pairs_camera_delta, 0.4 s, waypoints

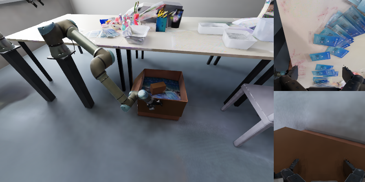R 211 159 1122, 54 44 72, -84 33 43, 87. L -965 -854 1096, 59 62 52, 14 -71 69, 87. Camera 450, -2 -69 -72

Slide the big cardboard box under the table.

R: position x=+2 y=-9 z=+4 rotation rx=+0.3 ry=+0.1 rz=-1.0 grip=+1 | L: position x=+0 y=+0 z=+1 rotation rx=+0.0 ry=-0.4 rz=-0.2 grip=-1
